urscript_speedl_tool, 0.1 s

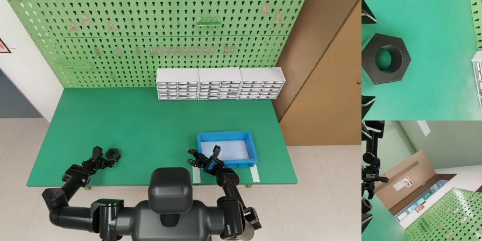R 29 1168 573, -90 -32 28, 5 58 82, 107. L -485 1357 642, 37 64 67, 87 0 -49, 107. Camera 1403, 0 82 57, 100 0 0

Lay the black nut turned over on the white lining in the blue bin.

speedl(in_tool([0.000, 0.000, 0.000, 0.00, 0.00, 0.00]), a=5) # right
rq_move(1) # right
speedl(in_tool([-0.005, 0.011, 0.070, 0.00, 0.00, 0.00]), a=5) # left
rq_move(0) # left
